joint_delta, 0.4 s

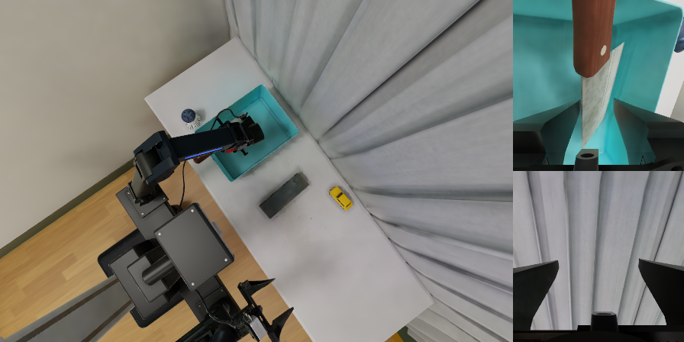R joints 0 10 13 -1 -1 -2, 240 -238 352, 100 3 7, -2 100 -7, 84. L joints -9 125 82 -54 -26 -14, 372 275 90, -4 45 -89, -8 89 45, 39. Camera 341 27 1003, 5 7 -100, 83 -56 0

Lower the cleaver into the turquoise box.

R500500500500500500501 L476470536426502476501
